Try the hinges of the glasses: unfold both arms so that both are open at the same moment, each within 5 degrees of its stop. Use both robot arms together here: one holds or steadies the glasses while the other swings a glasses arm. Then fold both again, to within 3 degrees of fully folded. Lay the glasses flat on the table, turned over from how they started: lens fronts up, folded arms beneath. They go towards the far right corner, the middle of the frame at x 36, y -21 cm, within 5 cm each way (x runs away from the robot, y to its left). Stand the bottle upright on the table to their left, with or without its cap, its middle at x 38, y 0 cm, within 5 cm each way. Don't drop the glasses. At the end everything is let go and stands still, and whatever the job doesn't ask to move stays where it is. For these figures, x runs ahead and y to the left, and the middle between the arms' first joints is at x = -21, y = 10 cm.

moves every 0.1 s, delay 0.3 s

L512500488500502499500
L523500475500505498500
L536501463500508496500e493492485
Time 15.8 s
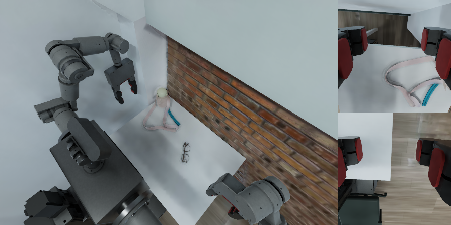C558 R563722263498600498572501430106e580646207 L425733431498600499571503570106e400596375

L544501456500510495500e490491486
L547501455500512495500
L547502455500513495500
L547504455500513494500e498497494
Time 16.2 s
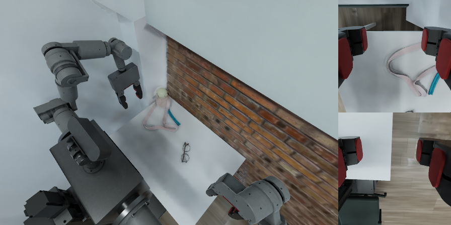C558 R563722263498600498572501430106e580646207 L437734419502600498578500563106e400595370

L548506456500513494500e497497502
L549507457500514494500
L549508457499514494500
L550510458499514494500
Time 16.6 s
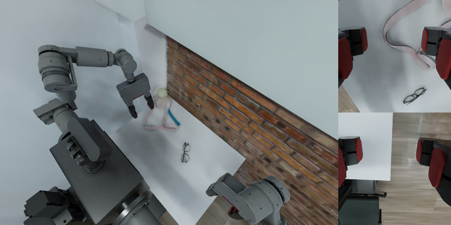C558 R563722263498600498572501430106e580646207 L458735399510599496588493547106e400594364

L551512459500514493500e515508511
L551514459500514493500e518511515
L553514460500515493500
L554518461500515494500
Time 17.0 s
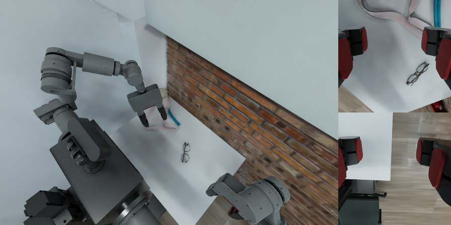C558 R563722263498600498572501430106e580646207 L480738381519598493595484528106e405596365

L554520463500515494500e531529528
L556522464500516493500
L557525464499516493500
L547523471499513495500
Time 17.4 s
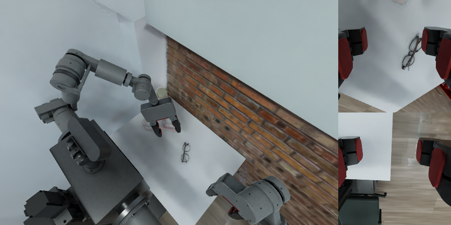C558 R563722263498600498572501430106e580646207 L503745364527596488596474506106e415604371

L537520478500510496500
L519510489500505498500
L503504498
hold
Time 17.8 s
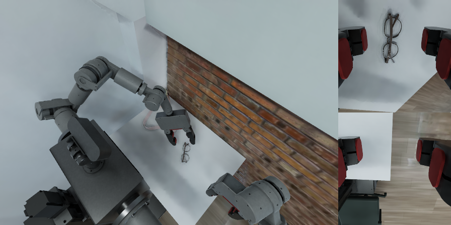C558 R563722263498600498572501430106e580646207 L526753351533592481592464486106e428620382

hold
hold
hold
R497500504500508503500 L500511496501501500482
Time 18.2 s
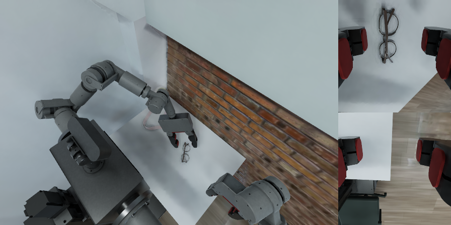C558 R563722263498600498572501430106e580646208 L528756348532592480592464483106e431626385

R495500507500516507500 L500521492501502499482
R492500512498525511500 L499523493500502499486
R490500515497531513500 L499522494500501500488
R490500516496532513500e499499500 L500516496500500500496
R491499516496531514500e499498499 L500512498500500500482
R491498516495531514500 L500508499500500500496
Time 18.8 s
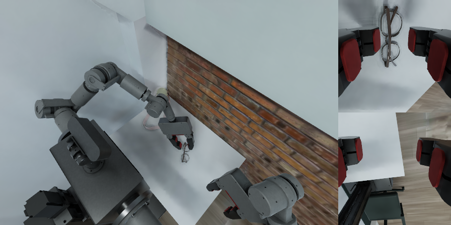C558 R561721267486599500548507413106e580646208 L528763346533592480591464481067e432630386

R492498517493532514500 L500505499500500500492
R493498518492532514500 L500504499500500500495
R493498517491532514500 L500504500500500500486e501509507
R494497517490531514500 L500503500e501509508
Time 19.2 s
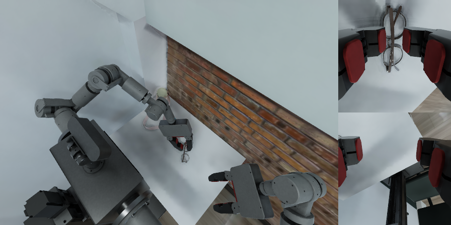C558 R557721274467594505500505400106e580647209 L528768346533592480591463481044e434633388

R494497518490531514500 L500503500
R495497519489531515500 L500503501500500500482
R496497519488531515500 L500503500500500500483
R498497519487531516500 L500504499500500500486
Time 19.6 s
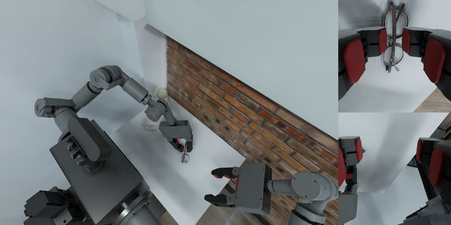C558 R554720282451586512455487412106e581649210 L529769344533592479591463481036e434636389

R498496519487530516500 L500505500500500500483
R499497519487530516500 L500503500e501508506
R500497519486530517500 Le500507506
R501497518486529518500 L500499500
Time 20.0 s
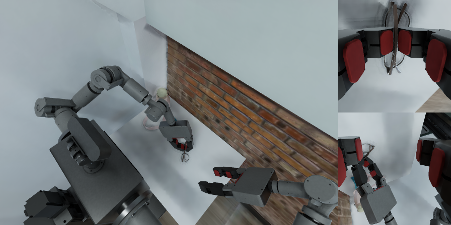C558 R552718290440577523427459446106e581651209 L528771345533592480591463481002e434637390

R501497519486529518500 L500497500
R503497519485529518500 L500489500
R505498518485529518500 L500482500
R504499515488523516500 L500478500
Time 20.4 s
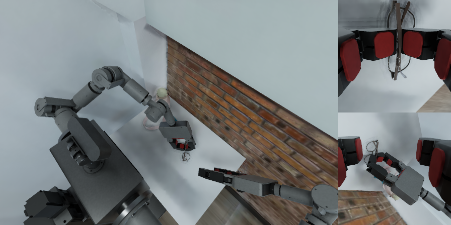C558 R553717298435566537427433492106e581654205 L528771345533592480591463481001e434638391

R503498512491518513500 L500475500
R501499506495510507500 L500485500
L500497500
hold
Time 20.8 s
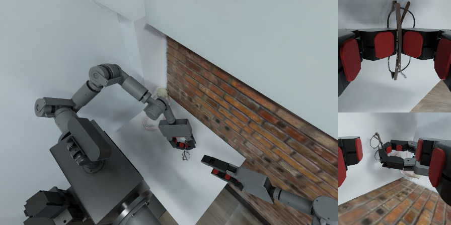C558 R554717305436559549450419531106e580655199 L528764345533592480591464481001e433635391

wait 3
R500500500501499501500 L502495496497504499499
R500500500503499502500 L504491493494509498499
R500501501 L507486490492512495499
R499502501 L508483488491514493499e493516522
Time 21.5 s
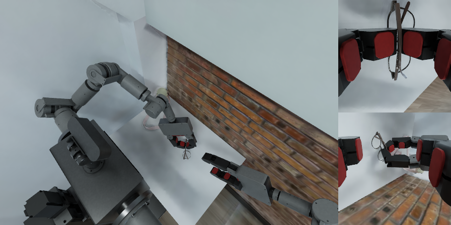C558 R554716306436557551456418536106e580656197 L528761344533592478591463480001e432634392

R498502502 L510481488490514491499e492513520
R497503502 L509480486490513490499
R496504503 L510480489492511488499
R496504504 L512480490493509487499
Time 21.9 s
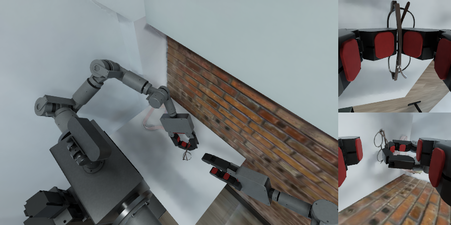C558 R554717306435555552457417534106e580657197 L531755340535586462582453468001e430641402

R495505504 L513480491494507486499e487505517
R495506504 L513480493494506485499e486501515
R494507505 L513478494496504484499
R493508506 L514478495497502483499
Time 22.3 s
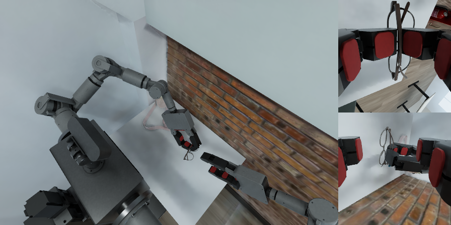C558 R552718308435555552456417534106e580657197 L536746335542573446566435463001e425648411

R494507505 L512482497499501486499
R495506504 L510486499500500490499e494492503
R498503502 L506493500500500495499e498491499
L502497500
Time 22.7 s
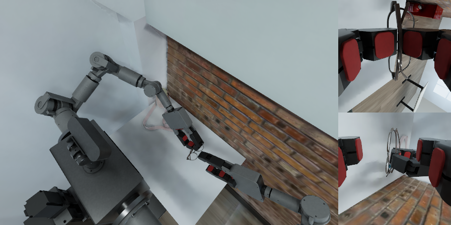C558 R550722310435555552456417534106e580658197 L541737332554559440547420463001e419649418

hold
hold
hold
hold
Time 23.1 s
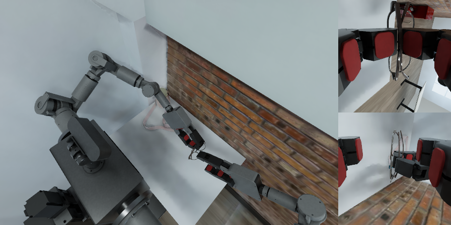C558 R549723311435555552456417534106e580659197 L544734332558555440541416463001e418648419

hold
R493503507500499502500
R486507513501498504500
R484510514
R485510512
R487510510500500500460
R489508509500500499460
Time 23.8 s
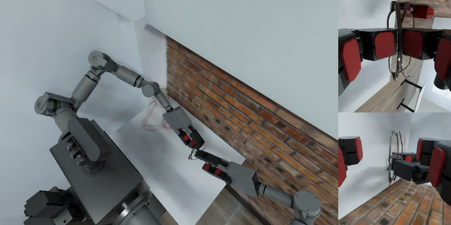C558 R545725314432553552459415533106e581660200 L544734332558555440541416463001e418648419

R492507506500500500460
R495504504500500500460
R497502502500500500496
R498501501
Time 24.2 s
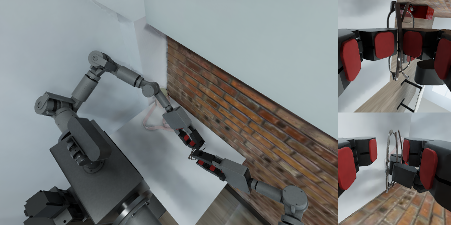C558 R540728318432552552459415532037e581661201 L544734332558555440541416463001e418648419

R499501501
R499501502
R497503503
R495504504
